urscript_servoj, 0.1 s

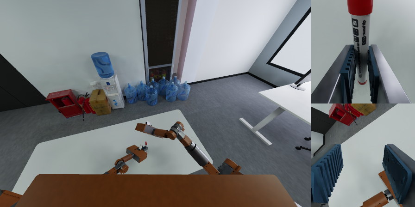R joints 125 -93 -132 -90 27 63 55, 437 110 402, 48 65 -59, 10 -71 -70, 40. L joints -83 -88 130 -70 -12 9 0, 426 95 83, 57 -57 -59, -56 -80 23, 11. Torso joints 457. Base. Camera 59 0 1025, 71 0 -70, 0 -100 0
servoj([2.1752, -1.6303, -2.3038, -1.5668, 0.4715, 1.1024, 0.9560]) # right
rq_move(140) # right
servoj([-1.4406, -1.5276, 2.2754, -1.2190, -0.2120, 0.1589, 0.0069]) # left
rq_move(222) # left
set_torso([0.457])
set_base([0.000, 0.000, 0.0000])

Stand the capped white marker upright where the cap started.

rq_move(139) # right
servoj([-1.4843, -1.6246, 2.2750, -1.0452, -0.3481, -0.0142, 0.2459]) # left
rq_move(255) # left
set_base([0.000, 0.000, -0.0004])
